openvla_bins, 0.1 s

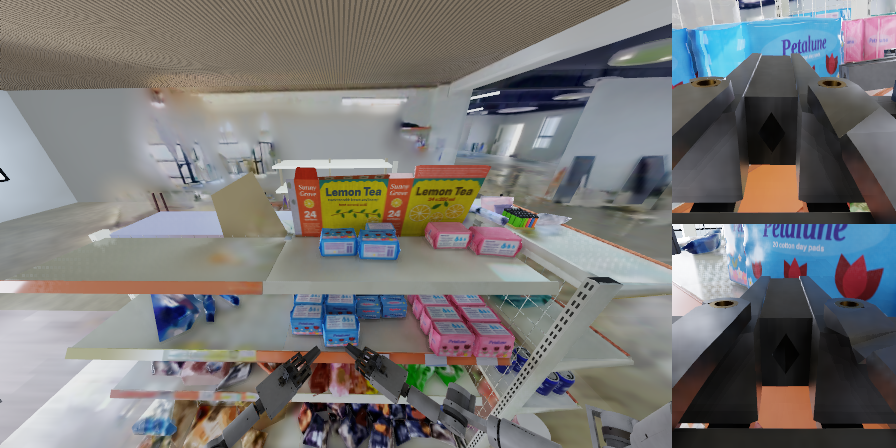R 54 480 720, -78 -22 58, 62 -32 72, 0. L -75 471 690, 73 -38 58, 69 38 -62, 0. Base. Camera 779, -1 -90 -44

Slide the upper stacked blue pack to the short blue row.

124 130 129 124 128 128 0 127 131 126 128 128 129 0 128 128 128
